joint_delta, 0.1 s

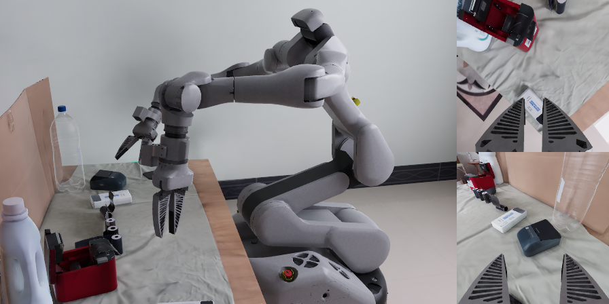R joints -46 -69 -9 -81 42 -19 51, 578 -378 80, 57 54 -62, 67 -74 -3, 108. L joints -48 64 99 -83 -5 52 -78, 586 472 202, 15 10 -98, -82 -54 -18, 35. Base. Camera 786 1650 840, -28 -90 -34, -96 29 0

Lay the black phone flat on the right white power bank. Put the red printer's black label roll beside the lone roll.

R500500500500500500500501 L500500500500500500500499 B499508488
